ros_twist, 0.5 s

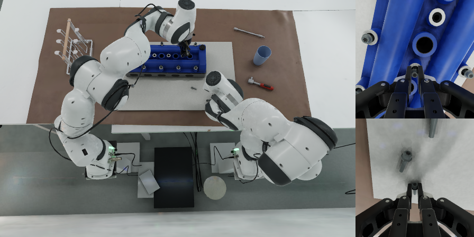R 281 -297 22, 11 -37 -92, 96 27 1, 12. L 506 -48 113, 0 1 -100, 94 35 0, 12. Camera -181 -22 1149, 29 0 -96, 0 -100 0

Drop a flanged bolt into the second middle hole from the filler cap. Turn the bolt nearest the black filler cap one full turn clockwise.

right_twist: {linear: {x: 0.000, y: 0.000, z: 0.019}, angular: {x: 0.00, y: 0.01, z: 0.00}}
right_gripper: {position: 0.000}
left_twist: {linear: {x: 0.000, y: 0.001, z: 0.000}, angular: {x: -0.01, y: 0.03, z: -1.75}}
left_gripper: {position: 0.000}
